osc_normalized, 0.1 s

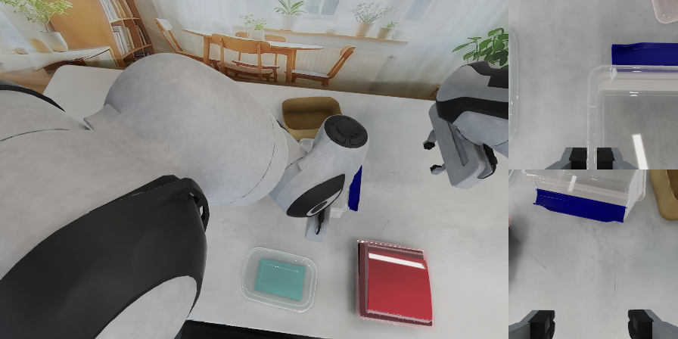R 581 -338 154, -4 25 -97, 99 14 0, 52. L 453 -98 83, 0 -1 -100, 100 -7 0, 7. Camera 137 2 768, 49 7 -87, 16 -99 1

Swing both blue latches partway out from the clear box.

[-0.002, -0.002, -0.001, 0.000, 0.000, 0.000, -0.39, -0.001, 0.001, -0.017, 0.000, 0.000, 0.000, 1.00]
